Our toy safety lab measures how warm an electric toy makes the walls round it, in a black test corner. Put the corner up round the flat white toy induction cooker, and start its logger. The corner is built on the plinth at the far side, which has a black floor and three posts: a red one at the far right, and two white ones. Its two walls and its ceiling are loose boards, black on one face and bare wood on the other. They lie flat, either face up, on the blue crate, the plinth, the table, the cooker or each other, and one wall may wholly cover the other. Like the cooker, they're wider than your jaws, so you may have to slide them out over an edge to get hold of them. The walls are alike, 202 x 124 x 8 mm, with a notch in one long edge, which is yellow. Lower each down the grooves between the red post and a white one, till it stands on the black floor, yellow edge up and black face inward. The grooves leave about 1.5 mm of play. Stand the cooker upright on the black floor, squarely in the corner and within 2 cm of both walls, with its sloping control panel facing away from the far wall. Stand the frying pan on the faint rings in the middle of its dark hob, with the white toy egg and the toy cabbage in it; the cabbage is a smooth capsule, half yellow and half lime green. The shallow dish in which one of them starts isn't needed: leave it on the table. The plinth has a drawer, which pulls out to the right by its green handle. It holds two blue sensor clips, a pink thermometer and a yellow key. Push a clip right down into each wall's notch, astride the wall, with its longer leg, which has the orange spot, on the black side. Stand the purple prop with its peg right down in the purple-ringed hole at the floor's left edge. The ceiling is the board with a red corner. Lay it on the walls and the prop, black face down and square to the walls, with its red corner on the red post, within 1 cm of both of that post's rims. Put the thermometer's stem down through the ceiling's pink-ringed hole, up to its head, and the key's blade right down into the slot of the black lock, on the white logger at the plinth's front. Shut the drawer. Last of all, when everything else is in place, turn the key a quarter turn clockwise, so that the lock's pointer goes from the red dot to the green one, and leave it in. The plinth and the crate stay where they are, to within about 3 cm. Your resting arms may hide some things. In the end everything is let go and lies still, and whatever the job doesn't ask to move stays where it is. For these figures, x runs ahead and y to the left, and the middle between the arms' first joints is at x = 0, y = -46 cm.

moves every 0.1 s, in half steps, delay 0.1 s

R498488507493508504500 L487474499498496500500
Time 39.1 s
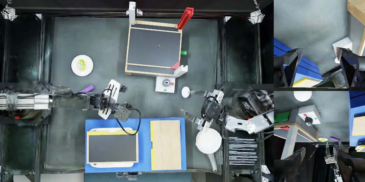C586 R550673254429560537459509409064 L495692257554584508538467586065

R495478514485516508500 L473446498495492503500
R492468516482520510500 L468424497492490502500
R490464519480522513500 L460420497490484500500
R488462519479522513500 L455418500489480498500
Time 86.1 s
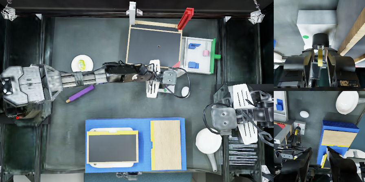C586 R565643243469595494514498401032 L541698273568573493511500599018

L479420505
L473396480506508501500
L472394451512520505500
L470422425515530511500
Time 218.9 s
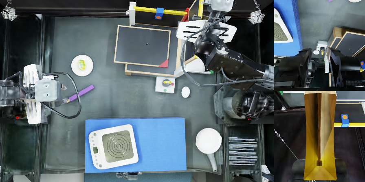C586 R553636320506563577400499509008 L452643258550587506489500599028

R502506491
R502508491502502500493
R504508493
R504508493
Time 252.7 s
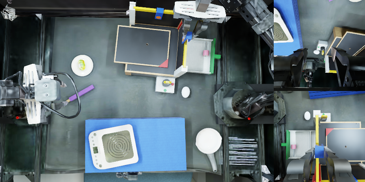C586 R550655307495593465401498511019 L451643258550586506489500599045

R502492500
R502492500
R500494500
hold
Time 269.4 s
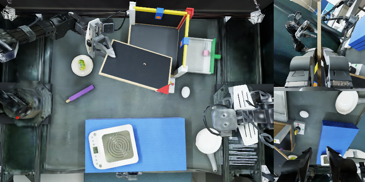C586 R565643242469595494514499401032 L487651286573481434479586453006

L496464431461516519495
L499468434462516521495
L499472436462516523495
L502476438463516525495
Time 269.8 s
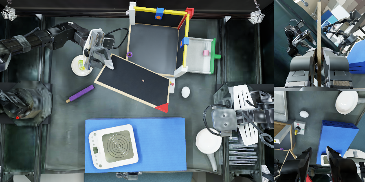C586 R565643242469595494514499401032 L487643276569475432467572439006

L504480441463516525495
L507486445466516529495
L510488446466516529495
L512492448466518531495
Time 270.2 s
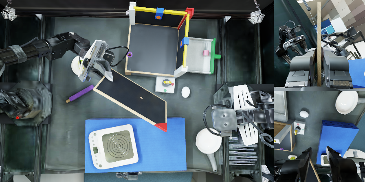C586 R565643242469595494514499401032 L487637264566469431449549429006

L513496450466518531495
L516500453467516533495
L518502455467516533495
L521508458469518534495
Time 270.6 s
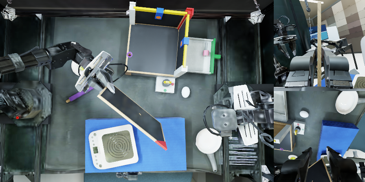C586 R565643242469595494514499401032 L488633254564467431435525428006

L521510460469518534495
L524514463471516536495
L524516463472516538495
L527520465472516538495
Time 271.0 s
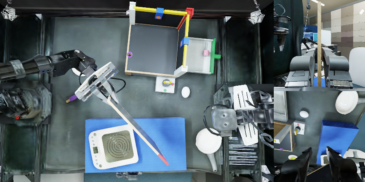C586 R565643242469595494514499401032 L491632247563466430425500433006

L529524468472516538495
L532528472472516539495
L535534475473516541495
L540538476473516543495
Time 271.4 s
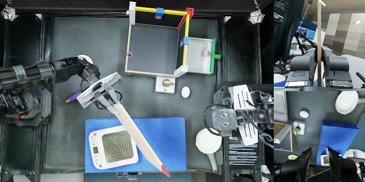C586 R565643242469595494514499401032 L494633241562467429422475443006

L543544482475514543495
L545548483475512543495
L548550486476512545495
L549554488476512545495
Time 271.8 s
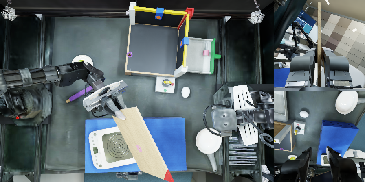C586 R565643242469595494514499401032 L498637237563471428426450455006

L549558490478510544495
L552564494478508546495
L554566495478508546495
L555572497479506548495
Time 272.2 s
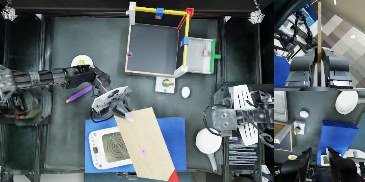C586 R565643242469595494514499401032 L505643235566477428439428467006

L555576499479504548495
L556582501479502548495
L557586505479502548495
L557592507481500548495
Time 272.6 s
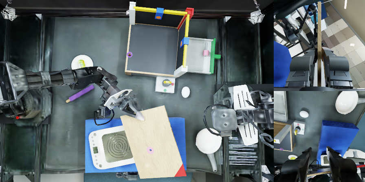C586 R565643242469595494514499401032 L512650235569483429456413477006

L558594511482498545495
L543574506488498534495
L539576507489496531495
L542582511488496534495
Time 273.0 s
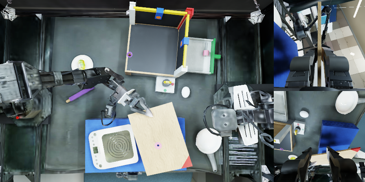C586 R565643242469595494514499401032 L520662237573493432478403487006

L544586510488494534495
L535582510490494527495
L526574506493496520495
L522566505494498516495
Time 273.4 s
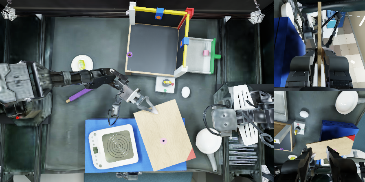C586 R565643242469595494514499401032 L526670239576499435492401491006

L517556504495498514495
L515552503495498514495
L513546501495498512495
L512544499495500512495
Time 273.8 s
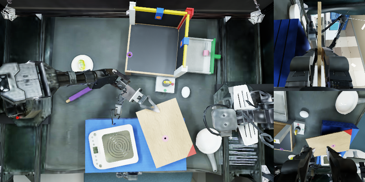C586 R565643242469595494514499401032 L528677241577502436497400493006

L510544500495500512495
L510542500496500511495
L510542498496500511495
L508536500496500509495
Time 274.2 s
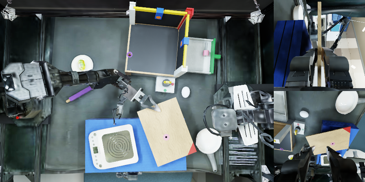C586 R565643242469595494514499401032 L529680241577503437499400494006

L506532499496500509495
L503528497498500507495
L503526497498500507495
L503526495498500507495
L503526495498500507495
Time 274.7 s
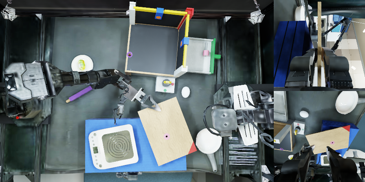C586 R565643242469595494514499401032 L530681241578504437501400494006

L501518498
L502510500
L500506502
hold
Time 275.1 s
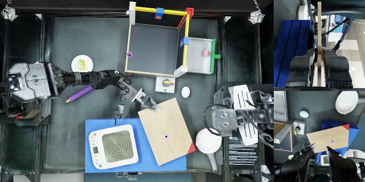C586 R565643242469595494514499401032 L530684241578506437503400495006

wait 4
L502510501
L503518503498500499495
L502520501
L500516502
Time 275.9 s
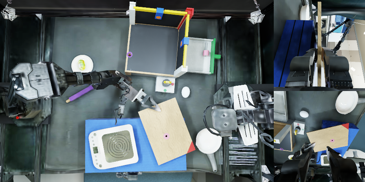C586 R565643242469595494514499401032 L530686241578505437504400497006

L500514502
L500510502
L500510500
L500510500
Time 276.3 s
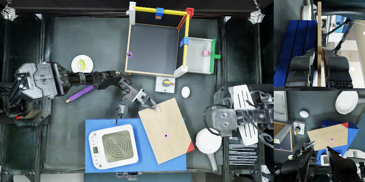C586 R565643242469595494514499401032 L531689241578505437504400497006

L499510502
L499508502
L498506500
L498506500
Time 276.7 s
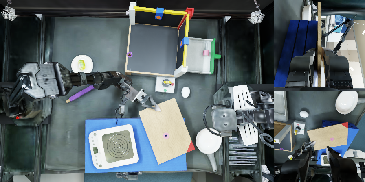C586 R565643242469595494514499401032 L531689241578504437503400498006

L498506500
L498504500
L498504500
L498504500
L498504500
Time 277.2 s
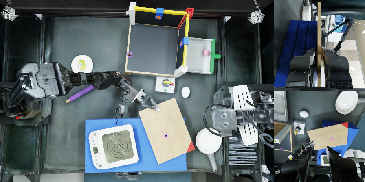C586 R565643242469595494514499401032 L531690241578504437503400497006

L498504500
L498504500
L498504500
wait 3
L498504500499500502537
L500500500500500500537
L500498502498500500528
L500494502498500499508
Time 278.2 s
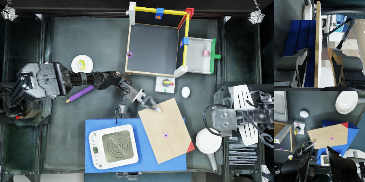C586 R565643242469595494514499401032 L531691241577505437503400496037

L500496500
L500496502
hold
L481498517
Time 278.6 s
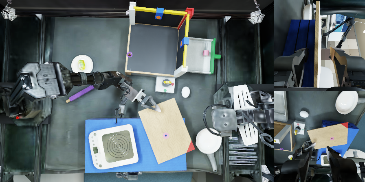C586 R565643242469595494514499401032 L531690241577504436503400496041

L463498534
L450494547
L447486552
L436464532511512493500
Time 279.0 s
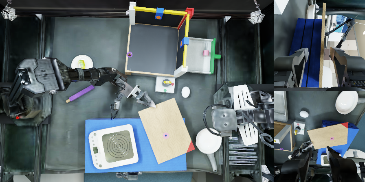C586 R565643242469595494514499401032 L524692246577505437505400498041

L425448512519526491500
L426448493524536490500
L431460479526538490500
L441470469528540489523
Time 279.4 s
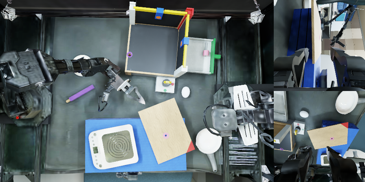C586 R565643242469595494514499401032 L512687248568509427500401488041

L445476466528540489523
L452476464530540487513
L459474465531538484500
L462476462531538482500
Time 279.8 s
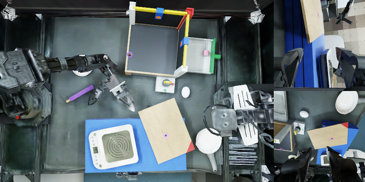C586 R565643242469595494514499401032 L502685243550519415492404474063

L463476457531538482500
L468476450531540482500
L469478450532540480500
L474480451532538480500
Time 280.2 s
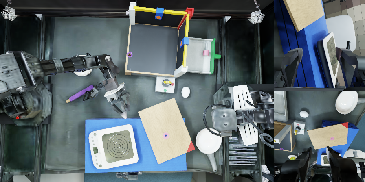C586 R565643242469595494514499401032 L495683237532530410479410462063

L476478450532538480500
L478478450532538480500
L480480449534538479500
L484480450534536478500
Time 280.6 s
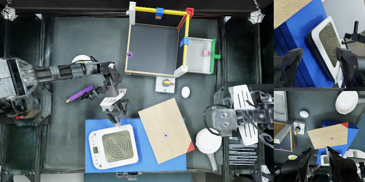C586 R565643242469595494514499401032 L491682230517542411465418454063

L486480450534536478500
L488480449534534478500
L490478451534534478500
L491478447534534478500
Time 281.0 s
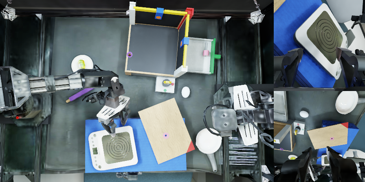C586 R565643242469595494514499401032 L487681221503559420446433449063

L493480444534534479500
L495478444534534478500
L497478443534534478500
L499480445536534477500
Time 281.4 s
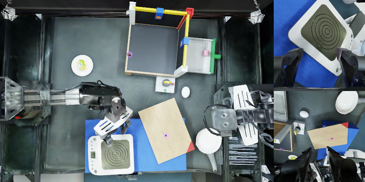C586 R565643242469595494514499401032 L485680213494574433431449450063

L503478444536532477500
L505478445536532477500
L508478447536532477500
L510480446536530479500
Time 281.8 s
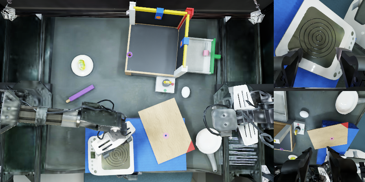C586 R565643242469595494514499401032 L484679206490585449419463454063

L511484444536530479500
L513492443537530481500
L515496441537530483500
L517500441537530483500
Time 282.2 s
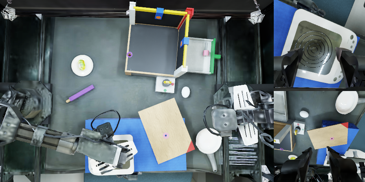C586 R565643242469595494514499401032 L484677197492595470409480463063

L518502444535528483500
L515502459526520488500
L513508470518514490500
L516514480512510491500
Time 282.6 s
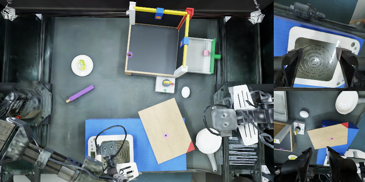C586 R565643242469595494514499401032 L486679188494600492403493475063

L516516480510508491500
L513512478509508494500
L509508479509508494500
L510506481506506492500
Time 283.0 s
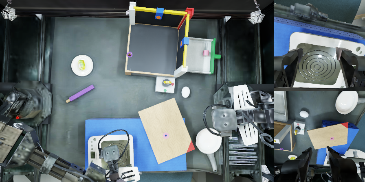C586 R565643242469595494514499401032 L487682187496600498403495478063

L510506483506506492500
L510506483506508492500
L510504483504508493500
L509498486502506493500
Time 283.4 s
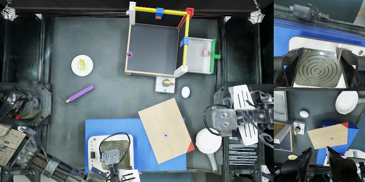C586 R565643242469595494514499401032 L488684185497600502402497480063

L505498488501504496500
L506498490
L505496488
L505498488
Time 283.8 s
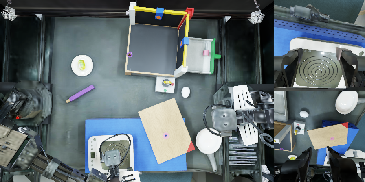C586 R565643242469595494514499401032 L488684185497600503402498480063

L504498491
L502496491
L502498493
L503496497
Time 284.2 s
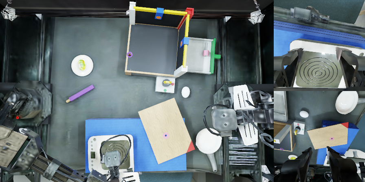C586 R565643242469595494514499401032 L488685184498600503402499481063

L502496501
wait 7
L490494486500508500500
L484490475500514498500
L480490468500516500500
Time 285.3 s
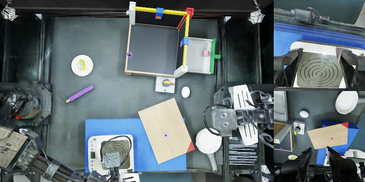C586 R565643242469595494514499401032 L488684183499600504401499483063

L481490474500512500500
L485494479500510500500
L488498484500508500500
L488502484500508500500
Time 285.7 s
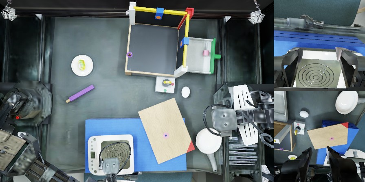C586 R565643242469595494514499401032 L485684179499600504401499490063

L488502484500508500500
L488504484500508500500
L488504484500508500500
L489504488500506500500
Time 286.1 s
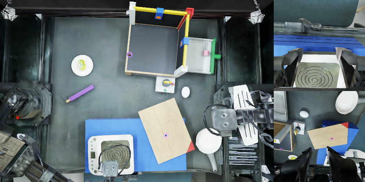C586 R565643242469595494514499401032 L484684176500600504400500495063

L493504496
L494504499
L496504501
L496504501
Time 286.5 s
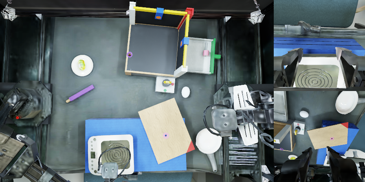C586 R565643242469595494514499401032 L483684175500600503400500497063

L496504501
L496504501
L496502501
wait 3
L500512500
L498522500
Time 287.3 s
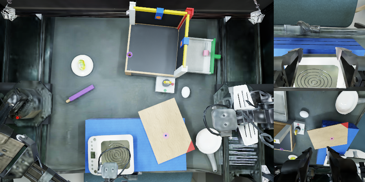C586 R565643242469595494514499401032 L483684175500600504400500497063

L500530500
L500532500
L499524513
L498516527
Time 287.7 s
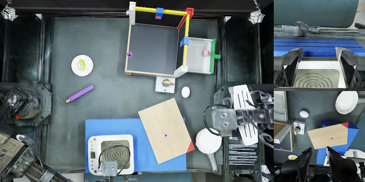C586 R565643242469595494514499401032 L483688176500600504400500497063

L501506537
L506494544
L510490549
L510490551
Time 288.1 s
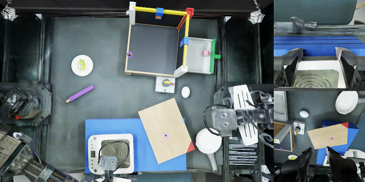C586 R565643242469595494514499401032 L481691180499600504400499499063

L511492553
L508492552
L508492552
L508492552
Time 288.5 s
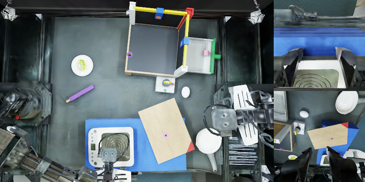C586 R565643242469595494514499401032 L481691187499600504400499499063

L508494552
L509494553
L508494550
L508494543
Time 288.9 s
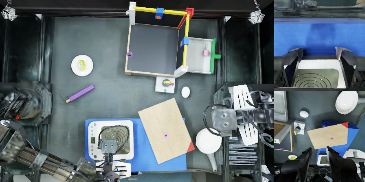C586 R565643242469595494514499401032 L481690193499600504400499499063

L507496537
L507496529
L507496527
L507496527
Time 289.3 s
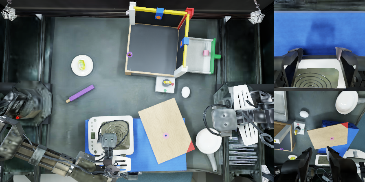C586 R565643242469595494514499401032 L481690198499600504400499499063

L507498529
L507498531
L507498529
L508498523
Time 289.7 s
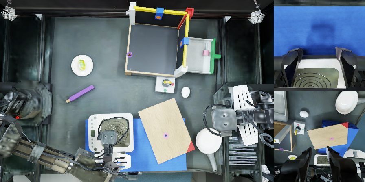C586 R565643242469595494514499401032 L481690200499600504400499499063

L508498517
L507498513
L507498513
L507498511
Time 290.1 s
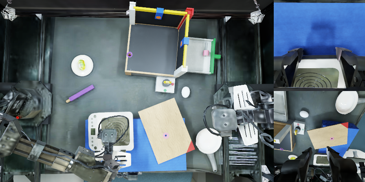C586 R565643242469595494514499401032 L481690201499600504400499498063

L504498507
L501498504
hold
hold
